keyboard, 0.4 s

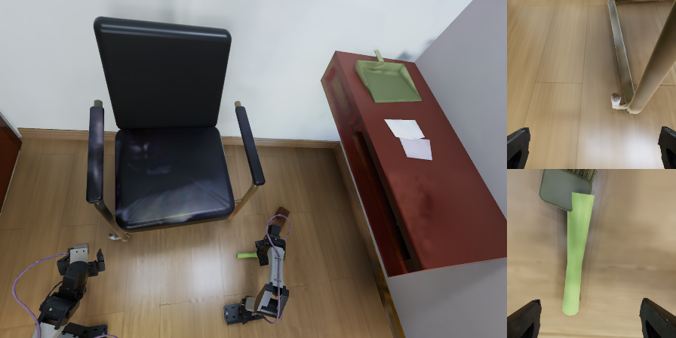R 403 1340 295, 2 100 1, 23 1 -97, 68. L -341 1169 223, -16 58 80, 98 1 19, 90. Camera 1460, 23 84 50, 96 -26 0

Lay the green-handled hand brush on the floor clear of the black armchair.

R> d3 f26 w12 k1 e2 x1
